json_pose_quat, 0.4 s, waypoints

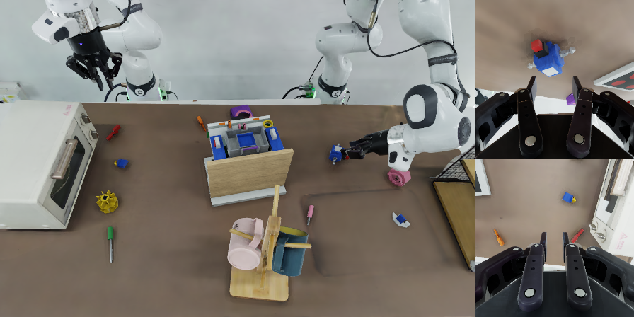R 404 -367 345, 0 0 -100, 12 -99 0, 22. L 422 367 93, -43 -48 -77, 67 -74 8, 51. Camera 1031 -35 884, -58 3 -81, 1 100 2
{"right": {"position": [0.404, -0.367, 0.345], "rotation": [0.001, -0.998, -0.061, -0.002], "gripper": 0.022}, "left": {"position": [0.422, 0.367, 0.093], "rotation": [0.158, 0.882, 0.325, -0.304], "gripper": 0.051}}

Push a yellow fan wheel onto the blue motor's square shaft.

{"left": {"position": [0.432, 0.350, 0.099], "rotation": [0.031, 0.955, 0.033, -0.293], "gripper": 0.067}}
